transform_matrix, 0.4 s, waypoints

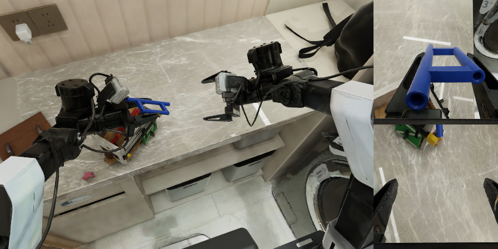R 435 -165 157, 43 74 -52, 89 -27 36, 97. L 453 -14 161, 18 -94 -30, -98 -19 2, 48. Camera 81 10 675, 49 -16 -85, -31 -95 0
right matrix: -0.129 0.893 0.432 0.435 0.619 -0.268 0.738 -0.165 0.775 0.363 -0.518 0.157; gripper: 0.097
left matrix: 0.080 -0.981 0.177 0.453 -0.291 -0.192 -0.937 -0.014 0.953 0.023 -0.301 0.161; gripper: 0.048

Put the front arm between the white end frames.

right matrix: -0.464 0.781 0.418 0.432 0.694 0.027 0.719 -0.132 0.551 0.624 -0.555 0.171
left matrix: 0.080 -0.981 0.177 0.454 -0.291 -0.193 -0.937 -0.014 0.953 0.024 -0.301 0.161; gripper: 0.004
